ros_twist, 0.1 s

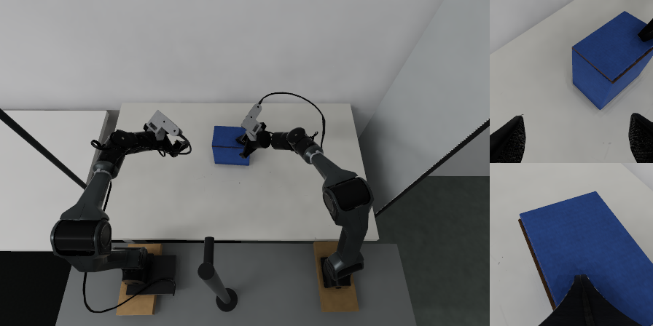R 404 3 146, 37 67 -64, 89 -46 2, 0. L 360 204 223, 55 -50 -67, -67 -74 -1, 79. Camera -160 -27 1014, 48 1 -88, 3 -100 0

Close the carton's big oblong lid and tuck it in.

right_twist: {linear: {x: -0.001, y: 0.001, z: 0.008}, angular: {x: 0.00, y: 0.00, z: 0.00}}
right_gripper: {position: 0.000}
left_twist: {linear: {x: 0.000, y: 0.000, z: 0.000}, angular: {x: 0.00, y: 0.00, z: 0.00}}
left_gripper: {position: 0.080}
